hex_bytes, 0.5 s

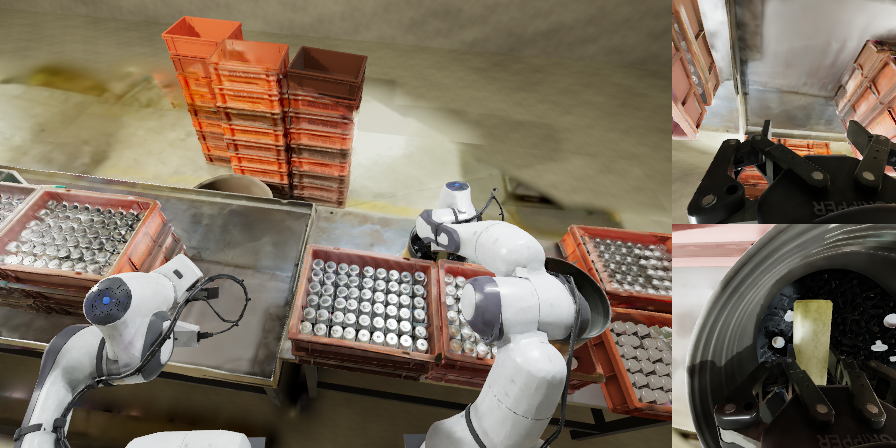R 422 1029 663, 12 98 -13, -98 14 12, 40. L -334 764 383, -1 87 49, -100 -1 -1, 88. Camera 1126, 2 78 62, 100 -3 0

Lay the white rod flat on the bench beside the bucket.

8477BB5E77EA7FA801FEF800800800800800800000
